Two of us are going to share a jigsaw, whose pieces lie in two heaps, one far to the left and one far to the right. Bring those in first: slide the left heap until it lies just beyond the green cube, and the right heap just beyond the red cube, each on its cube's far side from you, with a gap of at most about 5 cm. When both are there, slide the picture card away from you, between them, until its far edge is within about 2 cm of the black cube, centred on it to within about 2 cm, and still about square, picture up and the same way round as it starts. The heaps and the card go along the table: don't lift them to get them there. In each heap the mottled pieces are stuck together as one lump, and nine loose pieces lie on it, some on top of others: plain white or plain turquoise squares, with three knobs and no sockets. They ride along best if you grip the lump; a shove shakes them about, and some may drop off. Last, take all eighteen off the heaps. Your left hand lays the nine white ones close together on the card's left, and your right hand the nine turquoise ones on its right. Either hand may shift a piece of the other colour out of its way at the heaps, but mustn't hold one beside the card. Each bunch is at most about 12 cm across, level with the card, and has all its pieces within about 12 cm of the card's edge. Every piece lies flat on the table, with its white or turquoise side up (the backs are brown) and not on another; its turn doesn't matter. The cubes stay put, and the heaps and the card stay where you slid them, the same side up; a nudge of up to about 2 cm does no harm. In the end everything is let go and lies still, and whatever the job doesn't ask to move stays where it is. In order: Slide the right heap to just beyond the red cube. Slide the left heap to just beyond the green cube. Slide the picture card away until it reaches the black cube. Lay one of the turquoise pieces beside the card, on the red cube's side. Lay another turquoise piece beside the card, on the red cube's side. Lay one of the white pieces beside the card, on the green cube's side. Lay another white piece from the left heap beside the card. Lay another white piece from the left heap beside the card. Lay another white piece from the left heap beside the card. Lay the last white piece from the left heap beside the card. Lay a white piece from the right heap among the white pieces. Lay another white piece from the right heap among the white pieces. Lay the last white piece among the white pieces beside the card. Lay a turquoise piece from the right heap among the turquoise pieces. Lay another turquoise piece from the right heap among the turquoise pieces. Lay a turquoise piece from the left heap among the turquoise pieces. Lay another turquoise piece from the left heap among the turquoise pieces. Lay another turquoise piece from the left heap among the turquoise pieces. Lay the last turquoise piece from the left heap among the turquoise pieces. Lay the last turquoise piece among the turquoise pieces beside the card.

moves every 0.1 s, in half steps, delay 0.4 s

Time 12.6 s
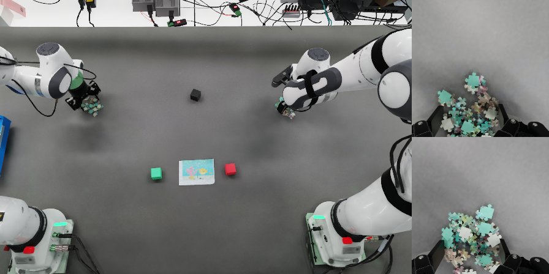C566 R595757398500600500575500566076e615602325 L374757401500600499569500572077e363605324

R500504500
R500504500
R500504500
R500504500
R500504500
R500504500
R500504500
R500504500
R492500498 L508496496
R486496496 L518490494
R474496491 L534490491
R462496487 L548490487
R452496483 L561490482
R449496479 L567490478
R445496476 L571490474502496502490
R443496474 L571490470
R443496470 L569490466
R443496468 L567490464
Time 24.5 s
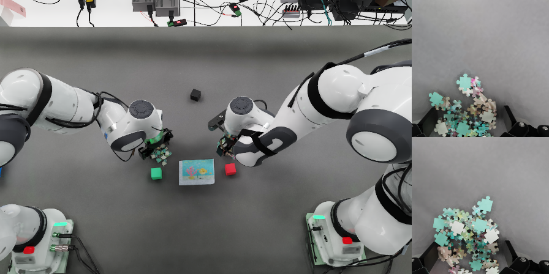C566 R531759350501600500576499565088e588601309 L455759347500600500575500567090e397601305

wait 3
R504500498
R504500498
R504500498
R504500498
R504500498 L500500498
R504500498 L500500500
R502492498 L502494500
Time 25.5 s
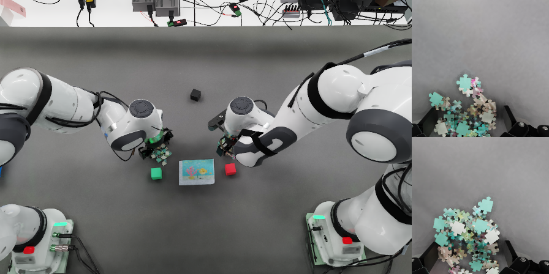C566 R531759350501600500576499565088e588601310 L455759347500600500575500566090e397601305

R502486498 L502486502
R500470500 L504472502
R500456500 L504456502
R486428490500504498500 L490436504502502498500
R473402477500508498500 L474414505504504498500
R451396459498520498474 L448408507504512498460
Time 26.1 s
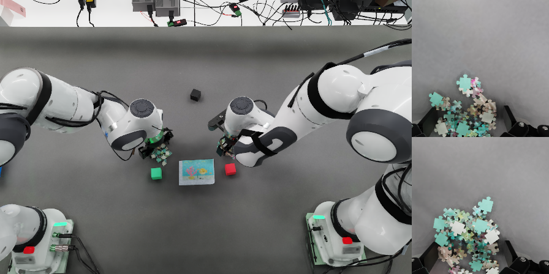C566 R531759350501600500576499565088e588601309 L455758347499600499575501566090e397601305

R435402444498532500474 L426408506504520498460
R439422444498532500476 L424422498504520498460
R436440440498538500493 L418434494504524498465
R434454438496544500500 L416442492504528498480
R428462438496548500500 L412446492504532498490
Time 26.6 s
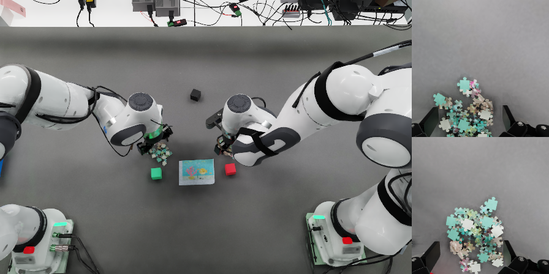C566 R527752348502600501579498562077e590598306 L453753350499600499578501563080e394599304

R424466436496550500500 L410448494504534498500
R420474434496552500500 L406450497504534498500
R416484434496552500500 L404450497506534498500
R420496438494546500500 L410454496506528498500
R427504448494538500500 L422456494506522498500
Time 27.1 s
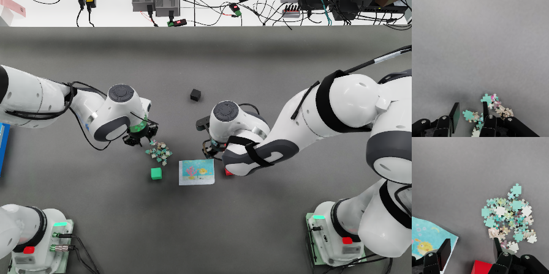C566 R515745337501600502592499539062e588597299 L439746352500600498589501545036e385593299

R439506458494532498500 L436460492506516498500
R447504469496528498500 L446462493506512498500
R459496479496520498500 L460466493506508498500
R466496483496514498500 L464468493508504498500
R472496485496510498500 L468468493508502498500
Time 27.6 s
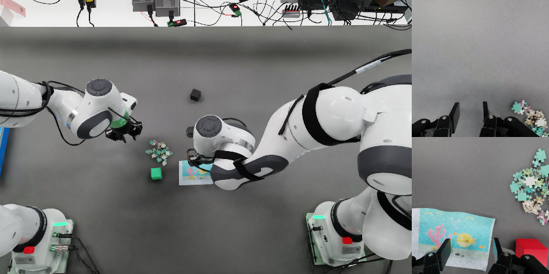C566 R504746327500600502599500516062e584598297 L426744354499600497596501528036e379590296

R476496487496510498500 L470468493508500498500
R476498487496508500500 L470468495508500498500
R476498487496508500500 L470468497508500498500
R474498487498508500500 L470468497508500498500
R472496487498508500500 L470470497508498498500
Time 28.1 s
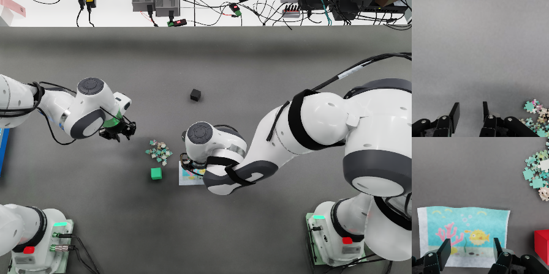C566 R499750323500600501600499508062e579602297 L421743354499600497597502523036e377589294

R474492489498506502500 L476470495508498496500
R476488491 L480470495508498496500
R478484493 L484470496508498496500
R480482495498506502500 L486470496508498498500
R480480495 L486470496508498498500
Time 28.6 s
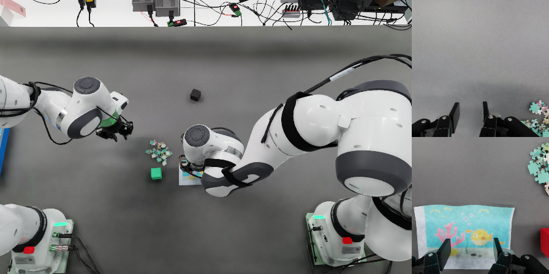C566 R498752322502600501600498507062e576603297 L418743354499600497597502523036e376588293

R484482496 L486470496508498498500
R492486494 L488470496508498498500
R502492496 L494474500508500496500
R506494496 L500478502506500496500
R508496500 L504486502
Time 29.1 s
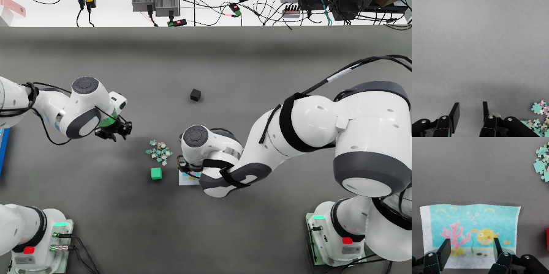C566 R495752322500600500600500505062e576604297 L417743354499600497597502523036e375588292

R506496500 L506494502
R504496500 L508502504
R504494500 L506506504
R502494500 L504506504
R502496498 L502506504
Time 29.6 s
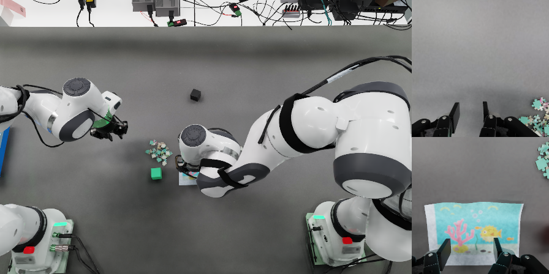C566 R495751321501600500600499504062e576604297 L415738353500600501597500524036e373586287

R502496498 L502506504
L504506504
L504506504
R504502498 L504506504
R504502498 L504506504
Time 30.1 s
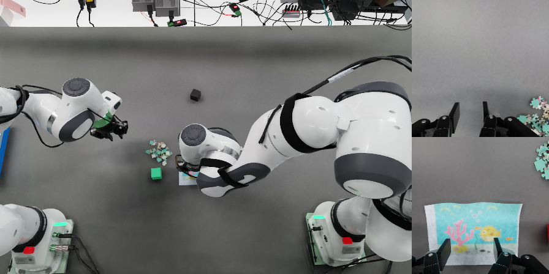C566 R495751321501600500600499504062e576604297 L415738353501600501597499524036e373586287

R504502498 L504506504
R504502498 L504506504
R504502498 L502504502
hold
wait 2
L500498500e500500498
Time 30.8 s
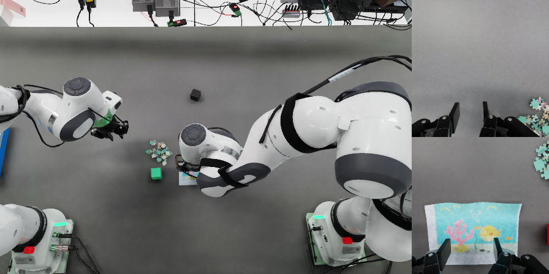C566 R495751321501600500600499504062e576603297 L416739354501600500597499524036e373586288

L498498502e500500498
Le500500500
Le500500500
hold
hold
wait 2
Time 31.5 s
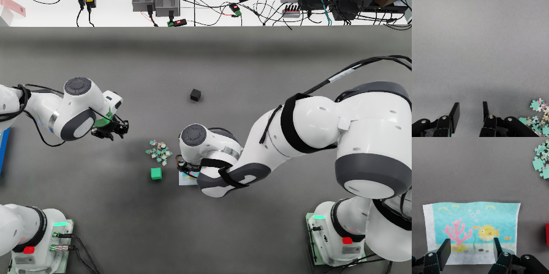C566 R495751321501600500600499504062e576603296 L415739354501600500597499524036e373586288

hold
hold
R498510504
R498516506
R498522508500502500500
R498522508
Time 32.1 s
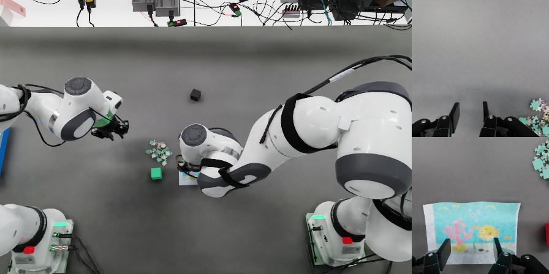C566 R495751321501600500600499504062e576603296 L416739354501600500597499524036e373586288

R498526508
R496530508
R496532508
R496532508
R494530510
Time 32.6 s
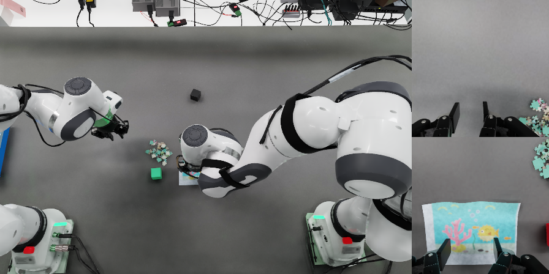C566 R496751321500600500600500504062e576603297 L416739354501600500597499524036e373586288

R494526510
R494524510
R492522510
R492520510
R492520510
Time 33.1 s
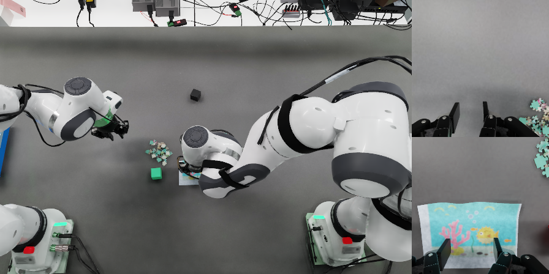C566 R496754321500600499600500504062e575604297 L416739354501600500597499524036e373586288

R492520510
R492518510
R492518508
R490512508
R490506506
R492504504
R498504502
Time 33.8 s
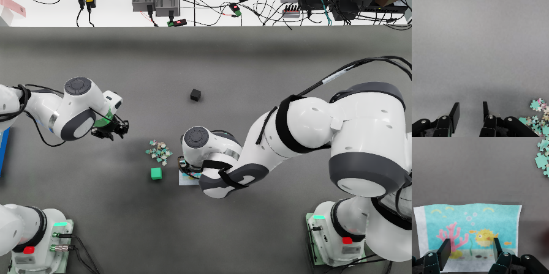C566 R497756321500600499600500503062e574605298 L416739354501600500597499524036e373586288

R500504500
R502504500
R504504498
R504504498
R504504498
